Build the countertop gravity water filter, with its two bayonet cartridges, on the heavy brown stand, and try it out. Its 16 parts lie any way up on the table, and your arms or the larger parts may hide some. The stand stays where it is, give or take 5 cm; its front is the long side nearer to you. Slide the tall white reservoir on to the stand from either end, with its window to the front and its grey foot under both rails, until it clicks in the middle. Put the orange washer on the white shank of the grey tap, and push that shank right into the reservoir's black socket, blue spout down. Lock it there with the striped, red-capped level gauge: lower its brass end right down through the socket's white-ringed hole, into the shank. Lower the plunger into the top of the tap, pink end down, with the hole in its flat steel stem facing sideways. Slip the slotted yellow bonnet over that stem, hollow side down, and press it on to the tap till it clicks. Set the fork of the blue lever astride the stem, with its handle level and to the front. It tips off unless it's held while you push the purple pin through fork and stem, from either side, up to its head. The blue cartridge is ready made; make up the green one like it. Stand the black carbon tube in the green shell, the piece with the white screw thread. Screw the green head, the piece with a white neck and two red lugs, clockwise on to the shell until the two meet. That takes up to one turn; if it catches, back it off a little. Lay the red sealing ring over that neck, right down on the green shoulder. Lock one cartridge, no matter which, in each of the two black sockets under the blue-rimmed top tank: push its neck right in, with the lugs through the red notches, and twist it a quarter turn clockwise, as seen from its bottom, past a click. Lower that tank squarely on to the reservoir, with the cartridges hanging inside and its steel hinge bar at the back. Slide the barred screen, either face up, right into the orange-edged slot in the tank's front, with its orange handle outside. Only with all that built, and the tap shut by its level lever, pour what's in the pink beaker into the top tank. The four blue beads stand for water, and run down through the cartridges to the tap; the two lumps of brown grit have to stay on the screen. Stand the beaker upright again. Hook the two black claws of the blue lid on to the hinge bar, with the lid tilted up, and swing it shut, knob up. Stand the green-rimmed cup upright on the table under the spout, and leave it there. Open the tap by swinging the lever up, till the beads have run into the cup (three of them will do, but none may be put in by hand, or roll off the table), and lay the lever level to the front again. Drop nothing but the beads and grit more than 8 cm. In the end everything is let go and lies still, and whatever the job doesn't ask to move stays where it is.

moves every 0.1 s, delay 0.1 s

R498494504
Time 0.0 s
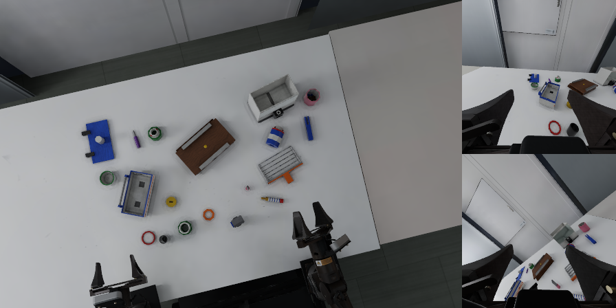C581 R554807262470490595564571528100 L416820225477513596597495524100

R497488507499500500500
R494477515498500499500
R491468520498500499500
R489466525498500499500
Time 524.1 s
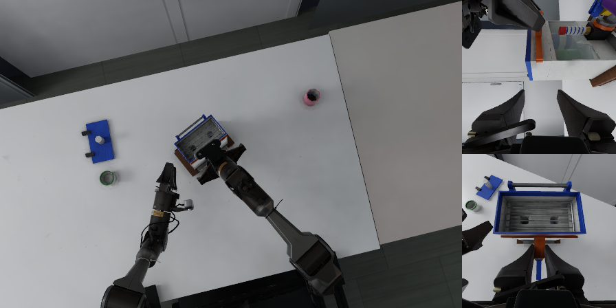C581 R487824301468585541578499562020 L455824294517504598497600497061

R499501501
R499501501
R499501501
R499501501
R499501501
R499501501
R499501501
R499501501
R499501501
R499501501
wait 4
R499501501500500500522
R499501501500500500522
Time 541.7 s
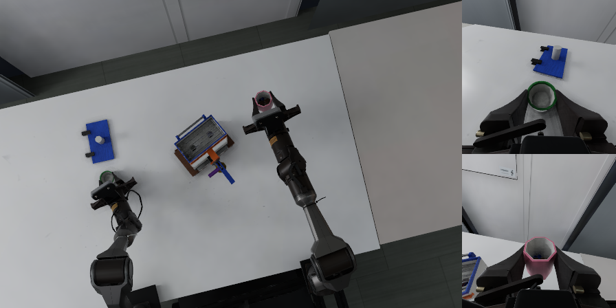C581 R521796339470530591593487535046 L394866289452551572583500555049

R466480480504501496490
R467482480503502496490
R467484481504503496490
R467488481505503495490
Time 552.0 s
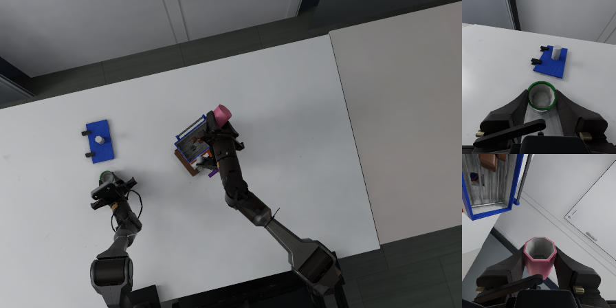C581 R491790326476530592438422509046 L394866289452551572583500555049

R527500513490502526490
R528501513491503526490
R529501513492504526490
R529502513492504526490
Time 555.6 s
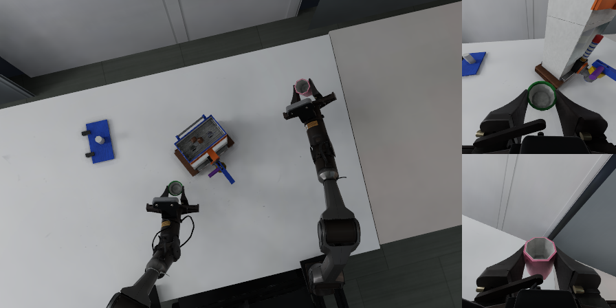C581 R556820357482524596586457527046 L456850279502552586600498499049

R521518508501507516490 L540503497502509500500
R518514506501506513490 L530501498502507500500
R518517506501507514490 L530502499502507500500
R518521506501508515490 L534504500502508500500
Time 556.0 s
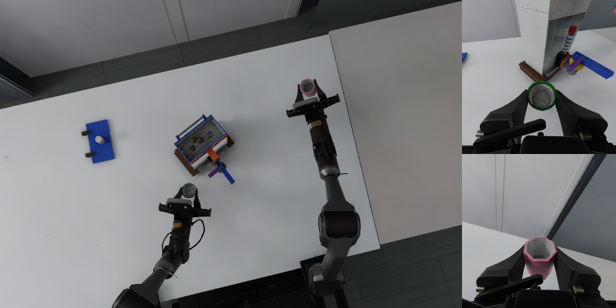C581 R561827360485523596592468522046 L467852278510552585599498489049

R520526507501509516490 L541506499502510499500
R517519505502507513490 L530503500503508499500
R517522504501507512490 L527506502503508499500
R517527505501508513490 L527509504503509499500
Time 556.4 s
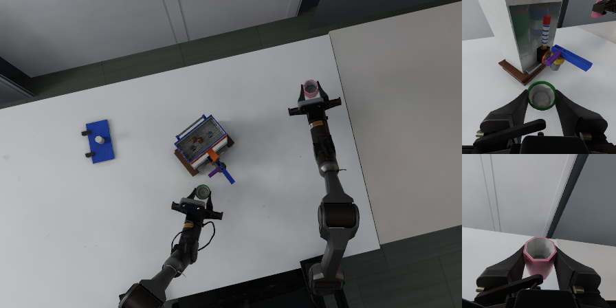C581 R565836362489524597597480516046 L478856277519553583598498479049

R516527505501507513490 L527510504502509499500
R515528504501507512490 L521515508502507499500
R513525503501507511490 L515520512502505499500
R511519503502506509490 L511515518503503499500
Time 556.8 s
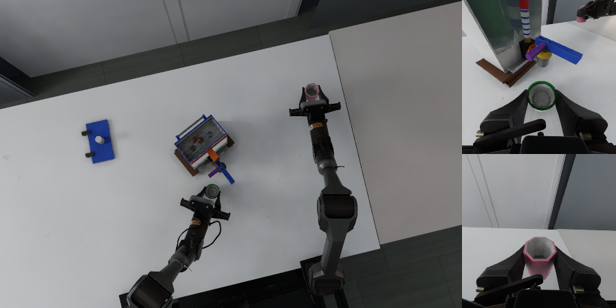C581 R567849362492526596599491510046 L486862278527553581595498470049

R509516503502506508490 L509506523503501499500
R507513503503504506490 L507498526503500499500
R506511503503503505490 L505498523
R504505503504502504490 L503500515
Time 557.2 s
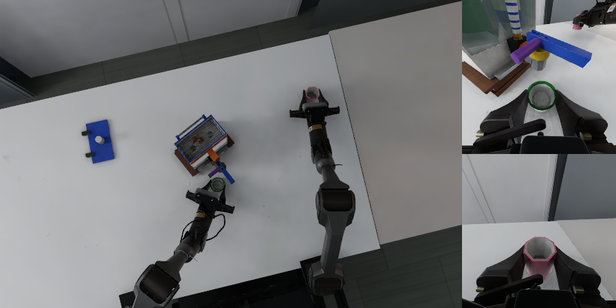C581 R569857362495528596600497506046 L490865285529551581595497468049

R504503502504502503490 L502501509
R504501502504502502490 L500502505
R504500502505502502490 L500501504
R504500502504502502490 L499501504
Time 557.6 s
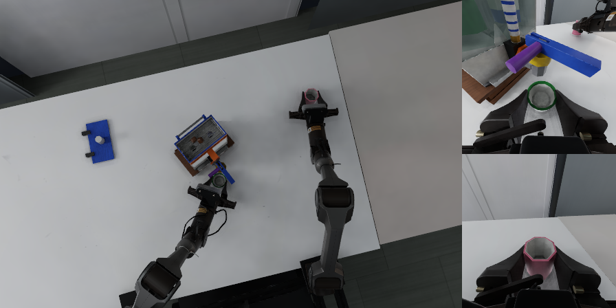C581 R569862362495529596600498506046 L491866287529551581595497468049

R504498502504502502490 L499501503
R503499502504502502490 L499501502
R504501502503502502490 L498501502
R503502501503502502490 L498501501
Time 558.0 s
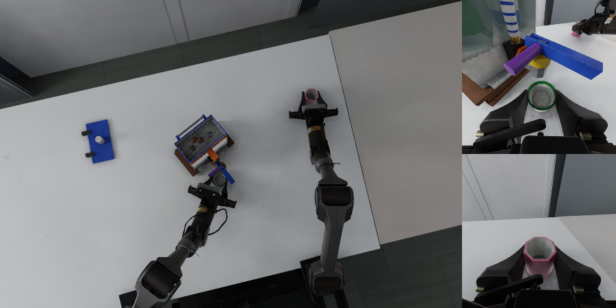C581 R569862363495527596600499506046 L491866288529550581595497468049

R503504500502502502490 L498501501
R503503499 L498501501
R503503499 L498501501
R503503499 L498501501
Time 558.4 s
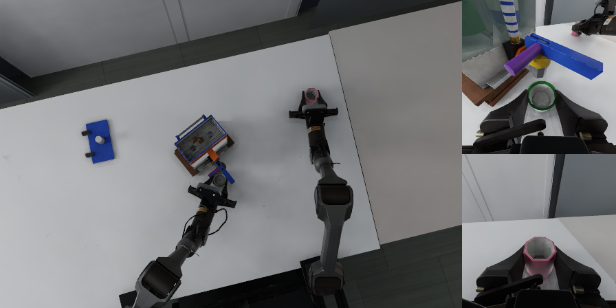C581 R569862363495525597600499505046 L491866288529550581595497468049

R503503499 L498501501
R503503499
R503503499
R503503499
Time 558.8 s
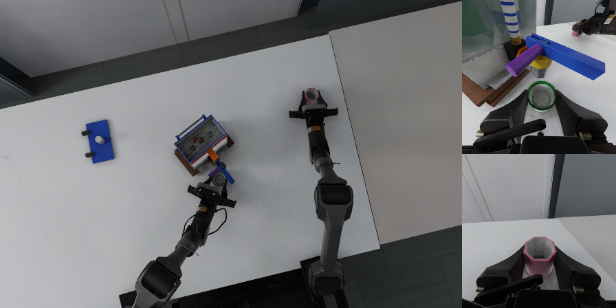C581 R570862363495524597600499505046 L491866288529550581595497468049

R502503499
R501503499
R501503499
R501503499
